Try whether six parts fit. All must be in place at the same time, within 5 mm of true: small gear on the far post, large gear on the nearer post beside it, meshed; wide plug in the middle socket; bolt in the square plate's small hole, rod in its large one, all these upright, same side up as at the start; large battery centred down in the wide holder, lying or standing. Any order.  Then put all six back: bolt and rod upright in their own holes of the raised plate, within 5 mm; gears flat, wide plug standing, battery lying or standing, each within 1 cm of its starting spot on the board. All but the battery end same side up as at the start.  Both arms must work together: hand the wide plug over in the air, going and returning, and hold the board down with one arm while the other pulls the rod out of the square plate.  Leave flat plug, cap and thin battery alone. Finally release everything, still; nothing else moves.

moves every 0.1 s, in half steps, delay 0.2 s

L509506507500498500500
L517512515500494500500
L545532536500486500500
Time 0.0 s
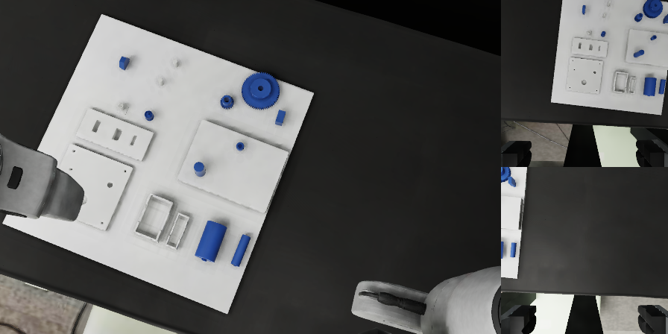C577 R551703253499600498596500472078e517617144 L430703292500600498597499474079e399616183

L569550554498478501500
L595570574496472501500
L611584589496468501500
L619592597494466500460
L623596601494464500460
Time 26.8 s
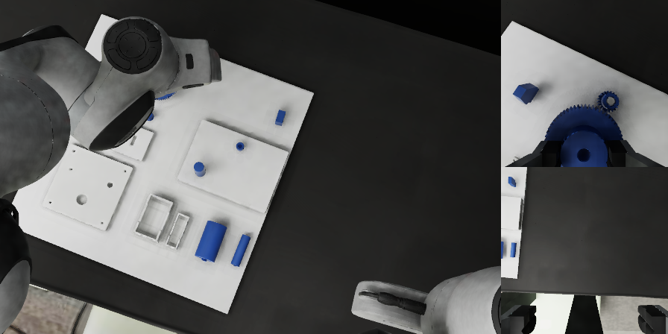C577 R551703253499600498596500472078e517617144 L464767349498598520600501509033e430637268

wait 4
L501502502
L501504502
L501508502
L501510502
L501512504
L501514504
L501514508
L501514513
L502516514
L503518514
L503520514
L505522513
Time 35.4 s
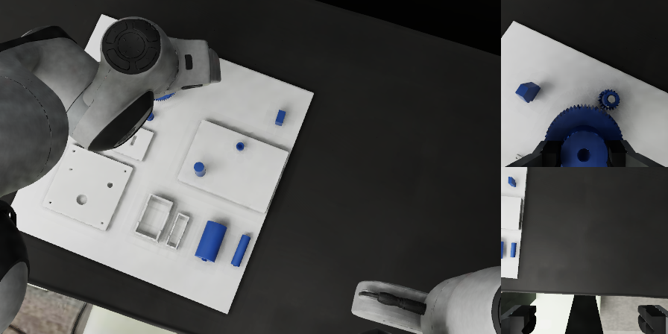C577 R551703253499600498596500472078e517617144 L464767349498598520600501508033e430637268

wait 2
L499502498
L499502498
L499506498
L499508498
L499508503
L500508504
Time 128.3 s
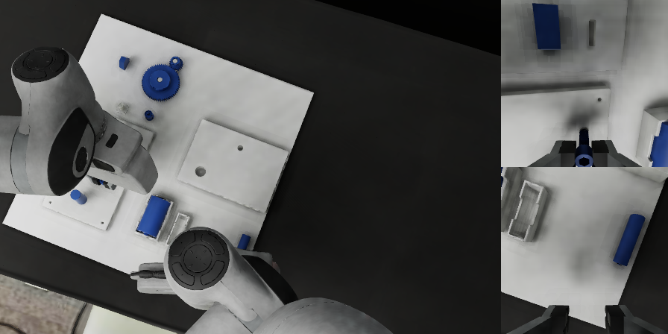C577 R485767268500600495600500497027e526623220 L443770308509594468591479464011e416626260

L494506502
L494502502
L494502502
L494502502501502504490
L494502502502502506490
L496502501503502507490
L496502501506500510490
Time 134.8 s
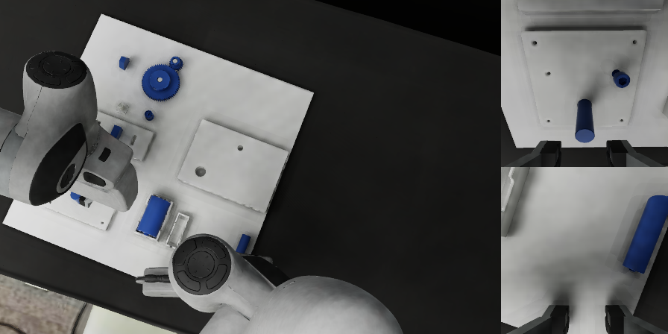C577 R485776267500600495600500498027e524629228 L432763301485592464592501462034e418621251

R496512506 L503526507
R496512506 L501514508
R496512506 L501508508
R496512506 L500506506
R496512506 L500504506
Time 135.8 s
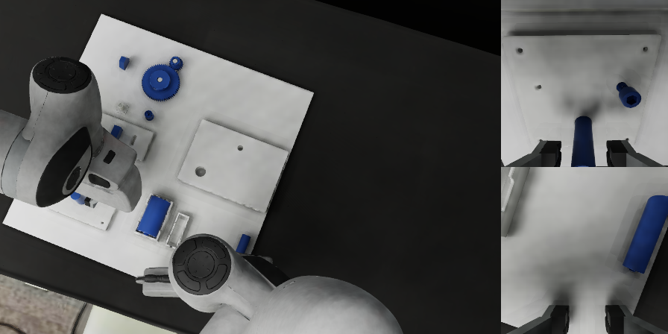C577 R485776267500600495600500498027e524629228 L433768302485593465592500462034e419623255

R496512506 L497500497
R496512506 L497500497
R496512506 L497500497
R496512506
R496512506
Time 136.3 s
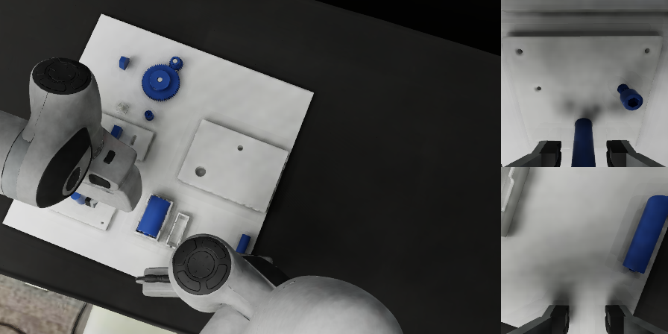C577 R485776267500600495600500498027e524629228 L433768302485593465593500462034e419624255

R496512506
R496512506
R496512506
R496512506 L500496500500500500473
R496512506 L500496500500500500473
R496512506 L500496500500500500486
R496512506 L500498500500500500492
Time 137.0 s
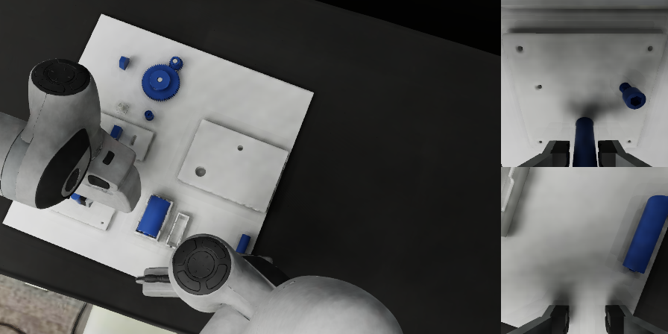C577 R485776267500600495600500498027e524629228 L433768302485593465593501463015e419624255

R496512506 L500498500500500500493
R496512506 L500498500500500500493
R496512506 L500490500
R496512506 L500482500
R496512506 L500460500
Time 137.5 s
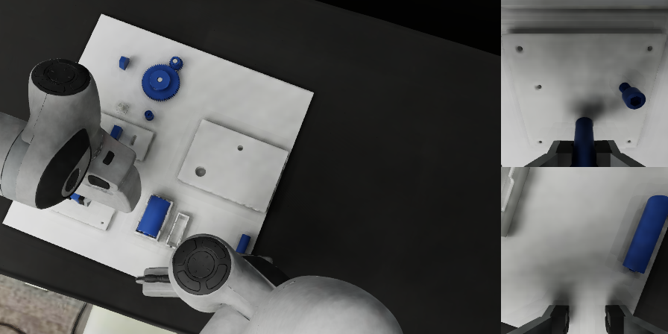C577 R485776267500600495600500498027e524629228 L433768302485593465593501463015e419623254

R496512506 L500438500
R496512506 L535428507497500497490
R496512506 L568426514493500494490
R496512506 L616446520487500490490
R496512506 L651470527483500485490
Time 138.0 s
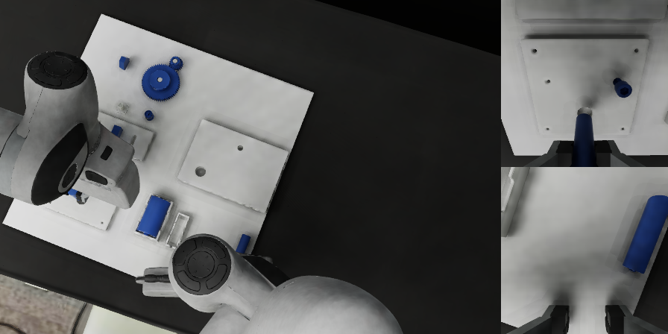C577 R485776267500600495600500498027e524629228 L434762303485593466593501462015e418621251

R496512506 L671490534481500484490
R496512506 L677506538478500483490
R496512506 L674516542476498484490
R496512506 L669520544476498484490
R496512506 L629538536480498487490
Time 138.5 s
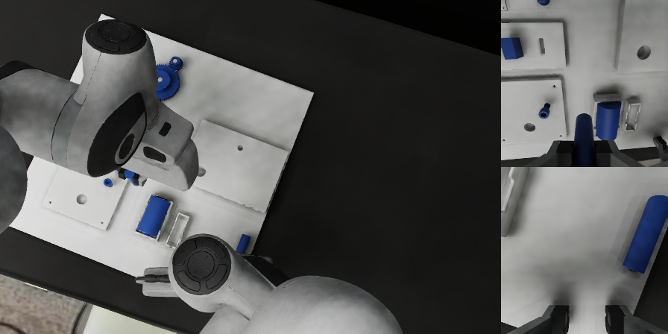C577 R485776267500600495600500498027e524629228 L462754308493592461592491461015e424623253

R496512506 L591554528483498490490
R496512506 L554556517484496493490
R496512506 L532548509487496494490
R496512506 L524534505489496494490
R496512506 L522524506491496495490
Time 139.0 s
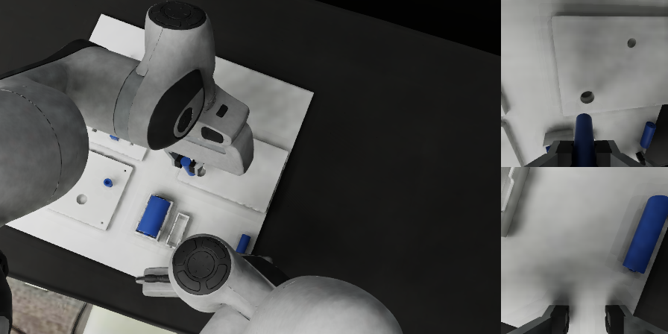C577 R485776267500600495600500498027e524629228 L477761312496590456591485462015e430631262

R496512506 L520514507493498494490
R496512506 L520508507493498494490
R496512506 L519506505493498494490
R496512506 L519506503493498494490
R496512506 L519506503493498494490
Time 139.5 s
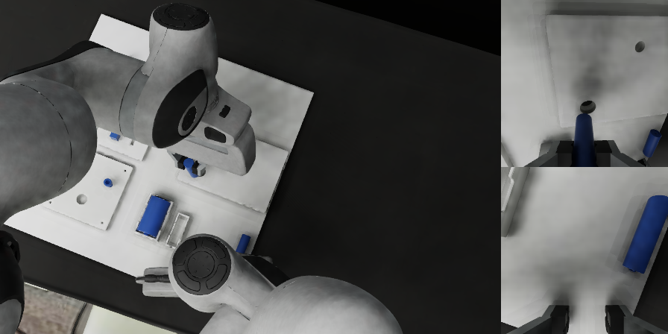C577 R485776267500600495600500498027e524629228 L477763312496589455591485463015e431634264

R496512506 L518506501493498494490
R496512506 L516506502494498496490
R496512506 L511504500494500496490
R496512506 L504502500
R496512506
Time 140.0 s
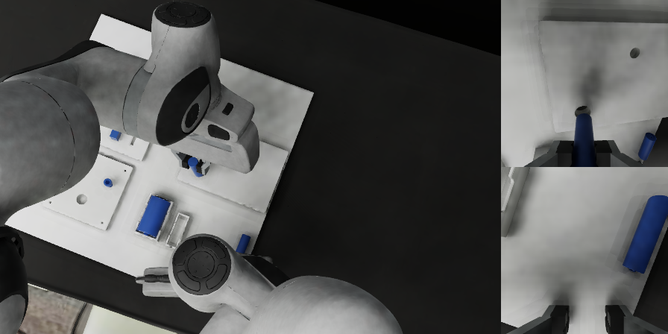C577 R485776267500600495600500498027e524629228 L479764312498588453592483464015e431635265

R496512506
R496512506 L497496499
R496512506
R496512506
R496512506
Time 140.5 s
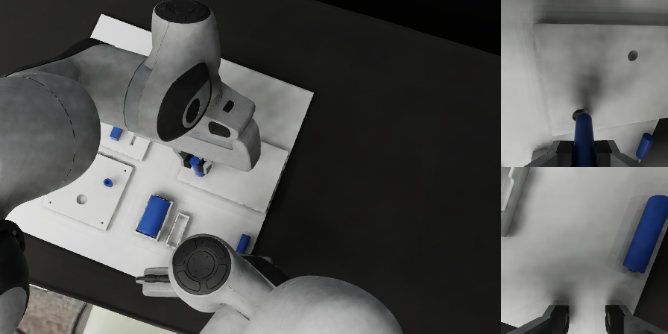C577 R485776267500600495600500498027e524629228 L479764313499588452591481464015e431636266

R496512506
R496512506
R496512506
R496512506 L497500499
R496512506 L497502499
R496512506 L498506501
R496512506 L498508501
R496512506 L498510501
R496512506 L498512501
R496512506 L498512501
R496512506 L498512501
R496512506 L498512501
R496512506 L498512501
R496512506 L497512503
R496512506 L496508506
R496512506 L494506511
R496512506 L490506513
R496512506 L491506515
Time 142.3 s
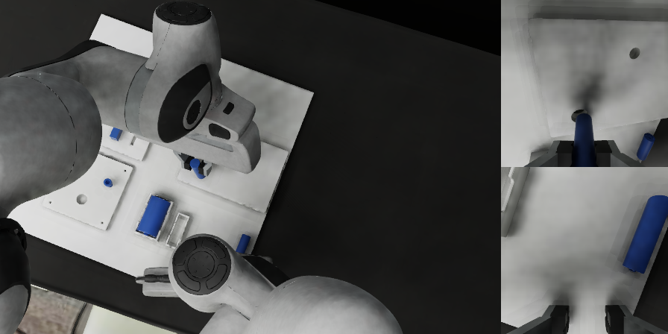C577 R485776267500600495600500498027e523629228 L479765312499587451591481464015e431636267

R496512506 L491506515
R496512506 L492506512
R496512506 L492506512
R496512506 L493508509
R496512506 L495510509
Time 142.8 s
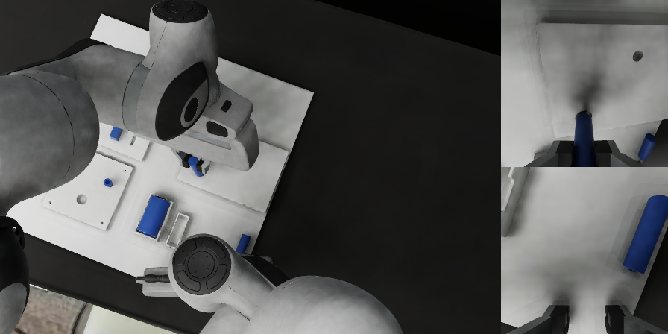C577 R485776267500600495600500498027e523629228 L479765313500587451591481464015e431636267

R496512506 L496512506
R496512506 L496514506
R496512506 L496514506
R496512506 L496514506
R496512506 L496514506
R496512506 L496514506
R496512506 L498514505503500503490
R496512506 L498514505506500504490
R496512506 L497512503507502506490
R496512506 L496506501508502510490
R496512506 L496502501509500511490
R496512506 L498502501512500513490
R496512506 L498502501512498513490
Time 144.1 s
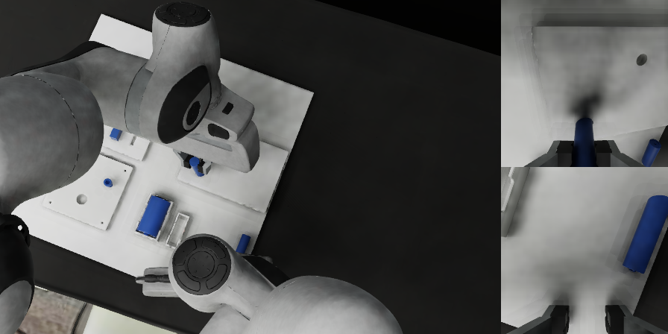C577 R485776267500600495600500498027e523629228 L479767313499588453591482463015e432637267

R496512506 L498502501513498512490
R496512506 L500502500513498512490
R496512506 L499502498513498512490
R496512506 L499500498515496511490
R496512506 L499500498515496511490
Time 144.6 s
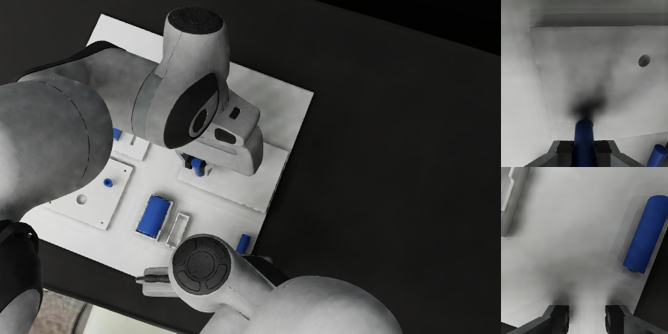C577 R485776267500600495600500498027e523629228 L479768313493590456592488462015e434637266

R496512506 L499498498515496509490
R496512506 L499498498513498510490
R496512506 L499496498511498506490
R496512506 L499494498509498505490
R496512506 L499494498508496503490
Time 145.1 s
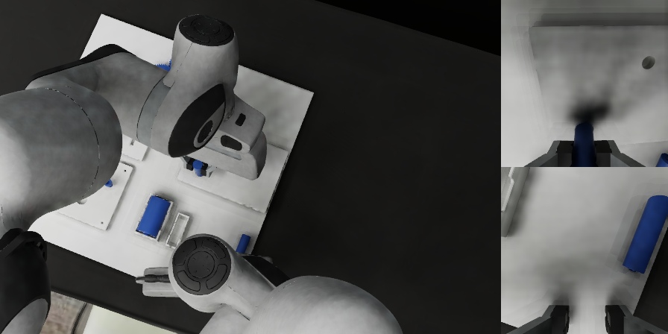C577 R485776267500600495600500498027e523629228 L480768312489591460592494461015e435637265

R496512506 L499494498508496503490
R496512506 L499494498508496503490
R496512506 L499494498508498503490
R496512506 L497494499508498503490
R496512506 L497494499508498503490
R496512506 L497494499506498504490
R496512506 L497494499506498504490
R496512506 L497494499506498504490
R496512506 L497494499506498504490
R496512506 L497494499506498504490
R496512506 L499496498509498505490
R496512506 L499496498509498507490
R496512506 L501498497512496508490
R496512506 L501500497512496508490
R496512506 L501500497511496506521
R496512506 L499500498509498505521
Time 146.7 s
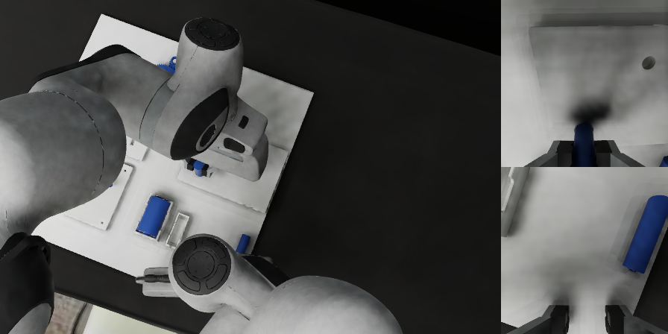C577 R485776267500600495600500498027e523629228 L480769312487592462592497461015e436637265

R496512506 L499500498508498503518
R496512506 L500494496506498504500
R496512506 L502490495506498504500
R496512506 L504486494
R496512506 L501486493
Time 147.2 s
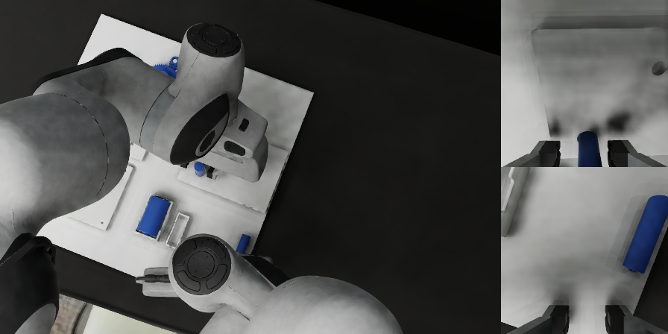C577 R485776267500600495600500498027e523629228 L480770313486592465592499462035e437637264

R496512506 L498486494
R496512506 L497474497
R496512506 L495466498
R496512506 L493444499
R496512506 L492426497
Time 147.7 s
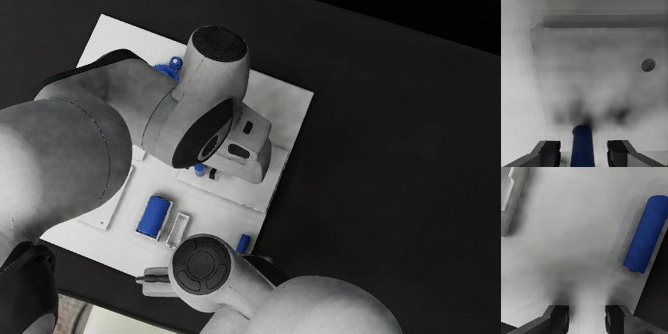C577 R485776267500600495600500498027e523629228 L480768312485593466593501462035e437635263

R496512506 L446438489502500499500
R496512506 L400456482506500498500
R496512506 L356478474509500494500
R496512506 L333492470511502491500
R496512506 L332498469513502490500
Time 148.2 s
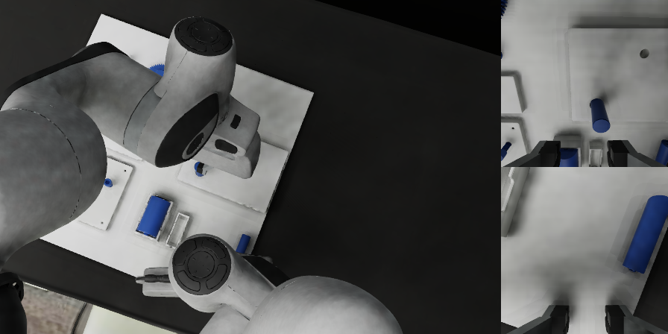C577 R485776267500600495600500498027e523629228 L471759312486594470593503463035e431628256

R496512506 L338500468513504490500
R496512506 L393518474510506492494
R496512506 L439536482506506493494
R496512506 L478538489502506495500
R496512506 L499536496499506496500
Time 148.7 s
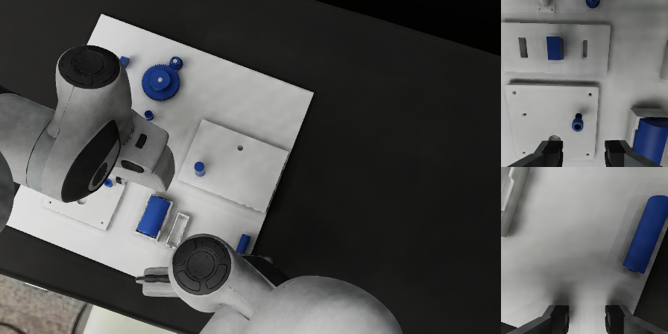C577 R485776267500600495600500498027e523629228 L444761308490597478594502465025e422621250

R496512506 L504528505497506499500
R496512506 L504520509497506499500
R496512506 L504516509497506499500
R496512506 L506514510497506497500
R496512506 L506514510499506496500
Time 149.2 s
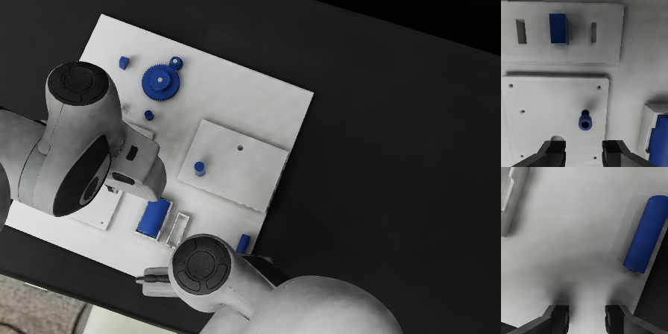C577 R485776267500600495600500498027e523629228 L443764306490597479593502464027e422622251

R496512506 L506514510499506496500
R496512506 L506512510
R496512506 L506510509
R496512506 L503506507
R496512506 L502502506
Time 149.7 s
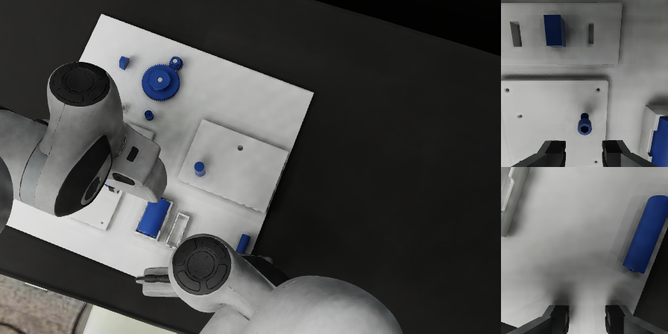C577 R485776267500600495600500498027e523629228 L444765307490597479592501462027e422622252

R496512506
R496512506
R496512506 L499496498
R496512506 L500496496
R496512506 L500496496
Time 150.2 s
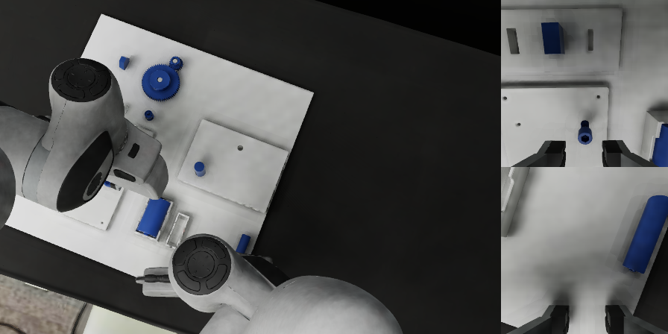C577 R485776267500600495600500498027e523629228 L444766308490597478592501462027e422623253

R496512506 L500496496
R496512506 L499496496
R496512506 L499496496
R496512506 L499496496
R496512506 L499506496
R496512506 L499514496
R496512506 L499524496
R496512506 L499532498
R496512506 L499534498
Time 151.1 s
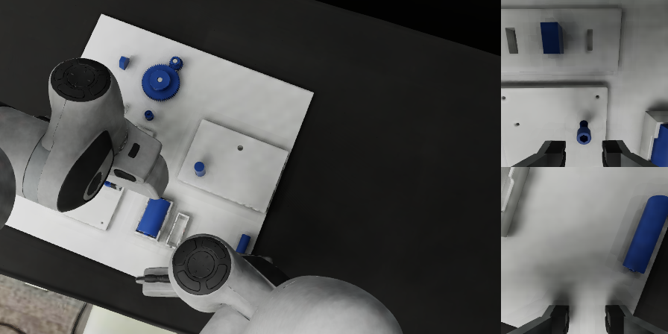C577 R485776267500600495600500498027e523629228 L444766308491597478593500462027e422623254

R496512506 L500532500
R496512506 L501524502
R496512506 L500516504
R496512506 L500512506
R496512506 L500510506
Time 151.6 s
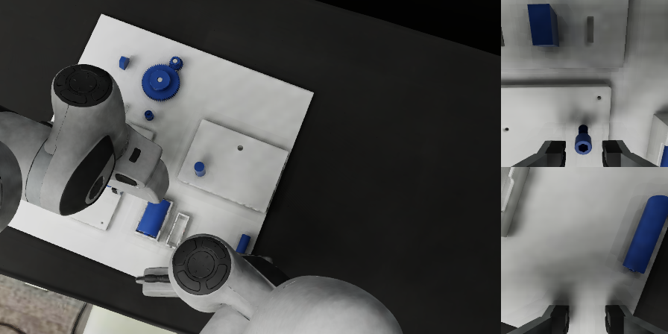C577 R485776267500600495600500498027e523629228 L444770307491597477593500462027e423625256

R496512506 L500508506
R496512506 L500508504
R496512506 L500504504
R496512506 L500502504
R496512506
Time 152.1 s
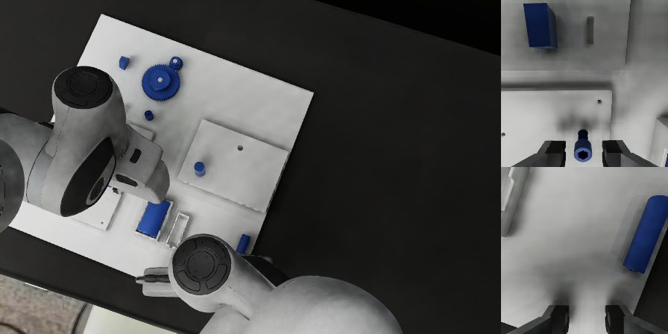C577 R485776267500600495600500498027e523629228 L444771307491597478593500462027e423625257

R496512506
R496512506
R496512506
R496512506
R496512506 L497500499499500503478
R496512506 L499500498499500503478
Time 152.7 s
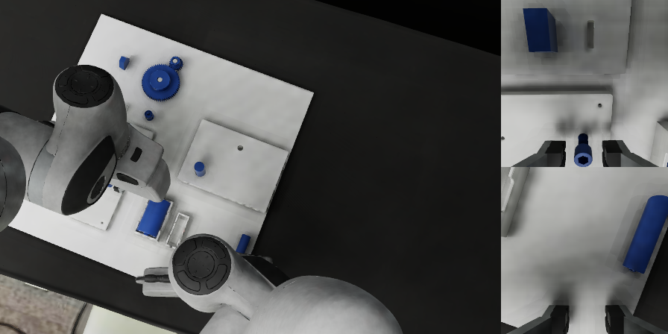C577 R485776267500600495600500498027e523629228 L444771308491597478593500462027e423626257

R496512506 L499500498499500503490
R496512506 L499500498499500503494
R496512506 L499500498499500503494
R496512506 L499500498499500503494
R496512506 L499490498
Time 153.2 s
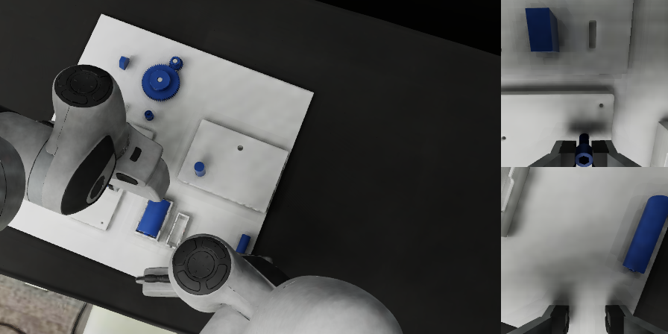C577 R485776267500600495600500498027e523629228 L444771308491597478592500462011e423626257

R496512506 L499482498
R496512506 L499458498
R496512506 L499436498
R496512506 L523406504499498498490
R496512506 L547384509499498496490
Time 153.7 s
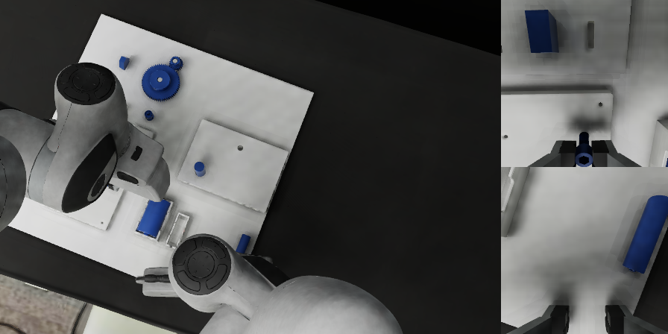C577 R485776267500600495600500498027e523629228 L444769308490597477592501461011e423625255

R496512506 L596406519494498491490
R496512506 L638436526490496487490
R496512506 L665470530487496484490
R496512506 L676494535483496485490
R496512506 L677508543481496486490
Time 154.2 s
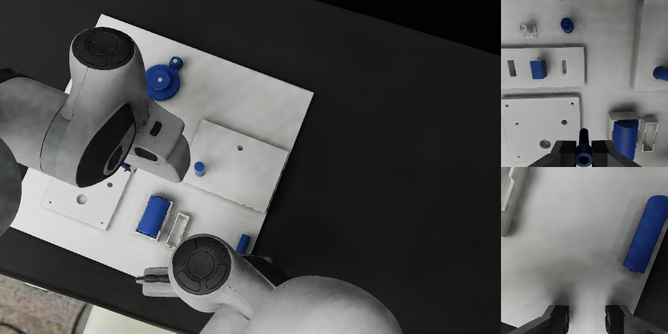C577 R485776267500600495600500498027e523629228 L456754312492597475592497461011e423622250

R496512506 L677514549481496484490
R496512506 L659530548483494485490
R496512506 L641544545483494485490
R496512506 L594560531487494488490
R496512506 L558570520490494491490
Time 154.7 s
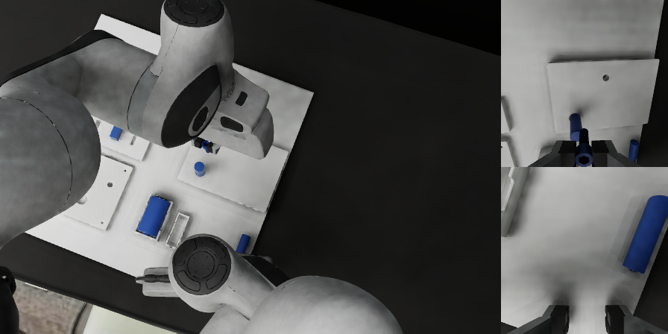C577 R485776267500600495600500498027e523629228 L488755320500595467591487461011e433632260

R496512506 L532558509493494494490
R496512506 L522542506495494493490
R496512506 L520522507497494493490
R496512506 L520512507500496494490
R496512506 L517502506501496493490
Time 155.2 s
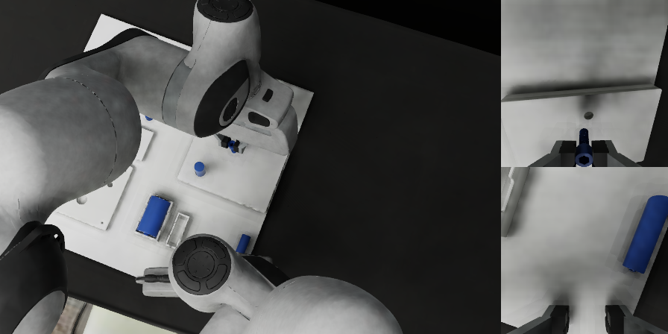C577 R485776267500600495600500498027e523629228 L493767321500593463591485462011e438641268

R496512506 L517498504501496493490
R496512506 L517496504501496493490
R496512506 L517496504501496493490
R496512506 L517496504501496493490
R496512506 L513496501500496494490
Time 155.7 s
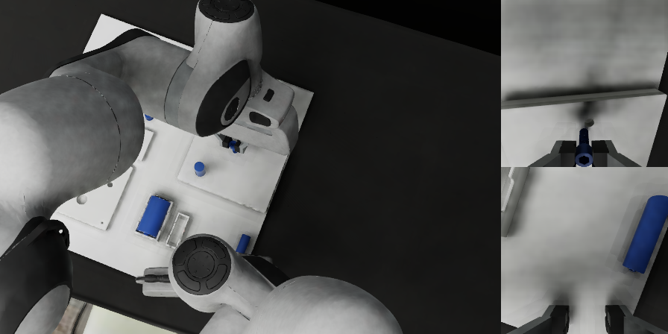C577 R485776267500600495600500498027e523629228 L494768322500593463591485462011e438642269

R496512506 L511498500500498494490
R496512506 L504500500
R496512506
R496512506
R496512506
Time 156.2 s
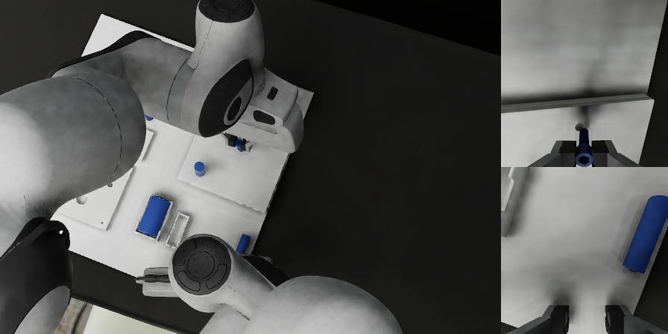C577 R485776267500600495600500498027e523629228 L496767322504593464592482464011e438642269

R496512506
R496512506
R496512506
R496512506
R496512506
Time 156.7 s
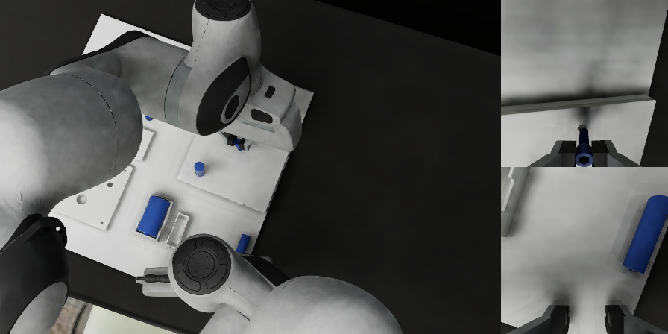C577 R485776267500600495600500498027e523629228 L495767322504593463591481464011e438642269

R496512506
R496512506
R496512506
R496512506 L499502498
R496512506 L499506498
R496512506 L499508498
R496512506 L500510500
R496512506 L500508500
R496512506 L500508500
R496512506 L500508500
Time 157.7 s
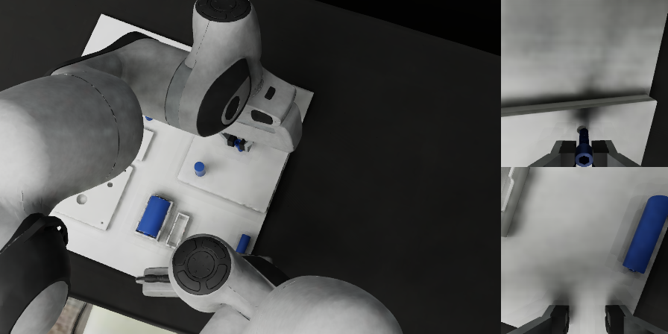C577 R485776267500600495600500498027e523629228 L496768322505593463591481464011e438643269

R496512506 L500506500
R496512506 L500506500
R496512506 L498506501
R496512506 L495506504
R496512506 L493506505
R496512506 L492506507
R496512506 L492506507
R496512506 L491506506
R496512506 L493506505
R496512506 L494504502
R496512506 L494504502
R496512506 L494506502
R496512506 L494504502
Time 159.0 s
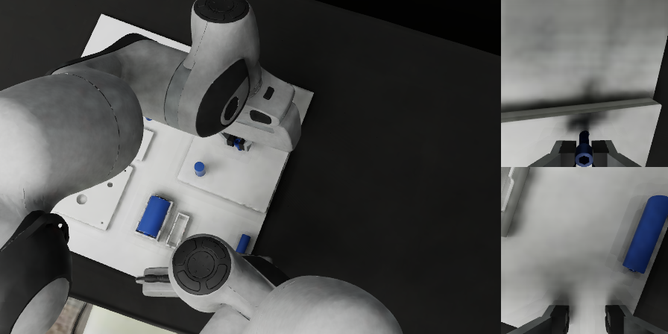C577 R485776267500600495600500498027e523629228 L495769323505593464591481464011e438643270

R496512506 L494504502
R496512506 L494502502
R496512506 L494502502
R496512506 L494502502500500504490
R496512506 L494502502502500506490
R496512506 L496502501503500507490
R496512506 L496504501506500510490
R496512506 L496504501509500511490
R496512506 L498504501510500513490
R496512506 L497504499512498513490
R496512506 L497504499512498514490
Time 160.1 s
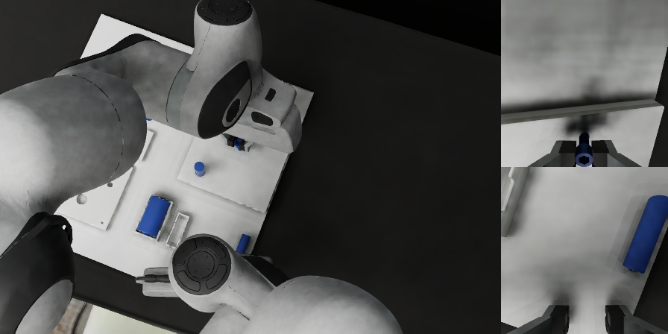C577 R485776267500600495600500498027e523629228 L496770323503594465591483463011e439643269

R496512506 L497504499514498514490
R496512506 L497504499513498512490
R496512506 L499504498513498512490
R496512506 L499504498515498511490
R496512506 L499502498515498511490
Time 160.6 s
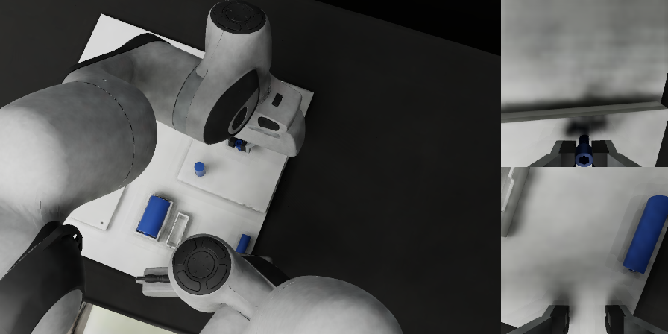C577 R485776267500600495600500498027e523629228 L496770322498595468592489462011e441643268

R496512506 L499502498515496509490
R496512506 L499500498511496506490
R496512506 L497498499509496505490
R496512506 L497496499508498503490
R496512506 L497496499508498503490
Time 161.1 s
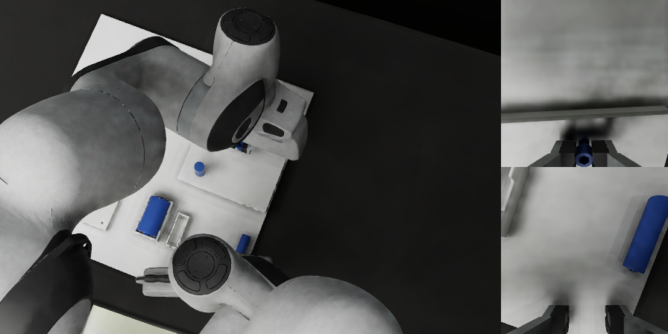C577 R485776267500600495600500498027e523629228 L496771322495596472592494462011e443643267

R496512506 L497496499506498504490
R496512506 L497496499
R496512506 L497496499
R496512506 L497496499
R496512506 L497496499
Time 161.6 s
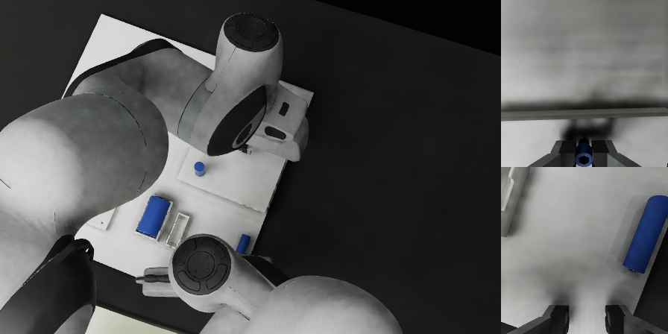C577 R485776267500600495600500498027e523629228 L496771322493597475593497462011e443643266

R496512506 L497496499
R496512506 L497496499
R496512506 L497496499
R496512506 L497496499
R496512506 L499498498501500502490
R496512506 L499500498503500503490
R496512506 L499502498504500505490
R496512506 L499504498506500504490
R496512506 L499502498504500505519
R496512506 L499502498503500503519
